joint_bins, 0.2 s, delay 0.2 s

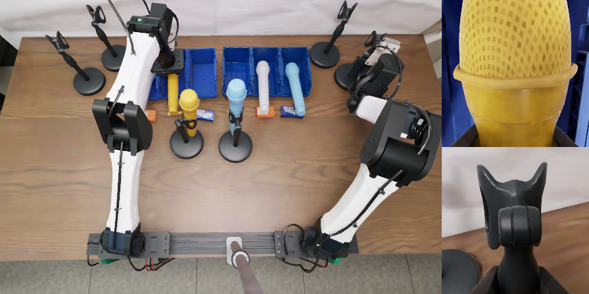R joints -22 129 75 37 -1 0, 568 -473 129, 89 -35 -28, -36 -93 1, 24. L joints -9 153 151 -76 2 -12, 544 159 84, 19 -6 -98, 5 -100 7, 34. Camera 57 -4 791, 30 1 -95, 0 -100 -1

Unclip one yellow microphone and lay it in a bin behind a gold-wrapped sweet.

128 128 128 128 128 128 0 128 124 114 134 128 128 0
